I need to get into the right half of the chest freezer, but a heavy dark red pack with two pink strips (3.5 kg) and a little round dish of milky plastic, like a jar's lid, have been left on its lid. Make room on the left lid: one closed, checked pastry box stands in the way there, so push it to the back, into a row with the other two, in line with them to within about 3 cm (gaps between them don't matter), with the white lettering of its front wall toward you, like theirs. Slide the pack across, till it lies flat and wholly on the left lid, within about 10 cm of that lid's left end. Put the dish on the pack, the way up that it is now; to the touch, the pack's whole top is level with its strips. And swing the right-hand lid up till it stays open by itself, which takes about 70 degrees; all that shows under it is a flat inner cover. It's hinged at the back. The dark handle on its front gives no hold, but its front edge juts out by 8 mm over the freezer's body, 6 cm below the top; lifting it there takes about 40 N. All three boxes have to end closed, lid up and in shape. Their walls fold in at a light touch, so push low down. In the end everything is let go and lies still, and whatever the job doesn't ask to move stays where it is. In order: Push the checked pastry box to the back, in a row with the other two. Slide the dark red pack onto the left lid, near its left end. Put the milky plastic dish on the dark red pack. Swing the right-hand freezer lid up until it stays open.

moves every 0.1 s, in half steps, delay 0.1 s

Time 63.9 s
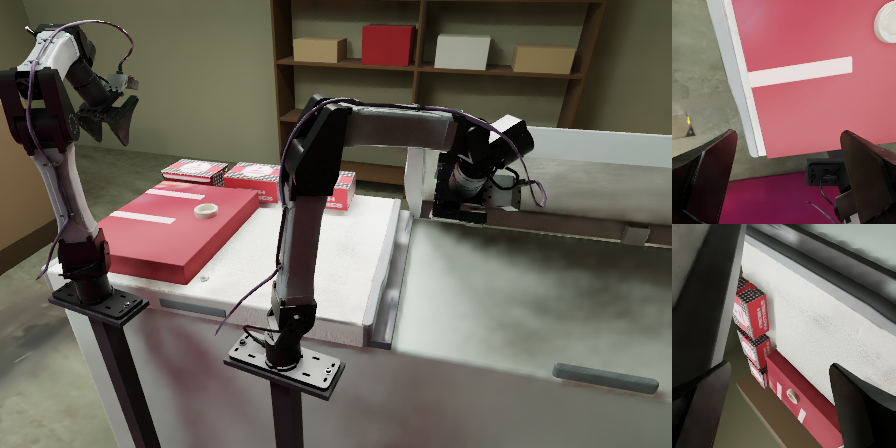C529 R553596451509567573482574435081 L357587506518589541593499463086

R447300595553468488506
R446310592554470489505
R444326586552472492505
R443338580551474495505
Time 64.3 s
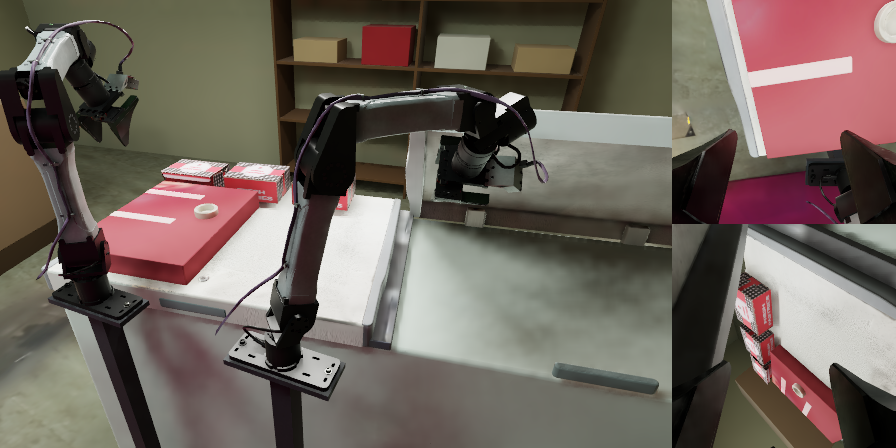C529 R554589456506570571482571432081 L357587506518589541593499463086

R443350573551476495505
R446360570552476496505
R446364568552478496505
R448368568552478496505
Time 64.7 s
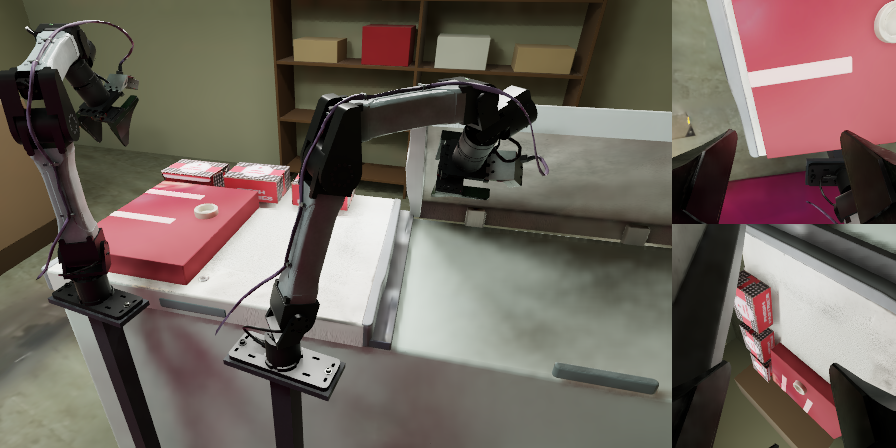C529 R554588457505572570481569430081 L357587506518589541593499463086

R450366569553478494506
R450366569553478494505
R450366569553478494505
R450366569553478494505
R450366569553478494505
